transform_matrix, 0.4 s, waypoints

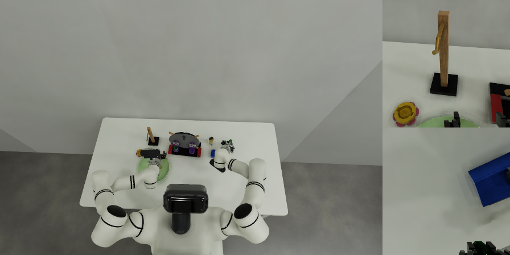R 501 -277 58, 61 -30 -73, 58 80 15, 21. L 426 156 101, 70 1 -71, 3 -100 2, 55. Camera -86 -41 1330, 49 0 -87, -2 -100 -1
right matrix: -0.542 0.578 0.611 0.501 0.514 0.802 -0.303 -0.277 -0.665 0.150 -0.732 0.058; gripper: 0.021
left matrix: 0.713 0.033 0.700 0.426 0.034 -0.999 0.012 0.156 0.700 0.015 -0.714 0.101; gripper: 0.055

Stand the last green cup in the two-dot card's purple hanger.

right matrix: -0.105 0.821 0.562 0.471 0.932 0.279 -0.233 -0.225 -0.348 0.499 -0.794 0.091; gripper: 0.000
left matrix: 0.810 0.195 0.553 0.424 0.166 -0.981 0.102 0.252 0.562 0.009 -0.827 0.082
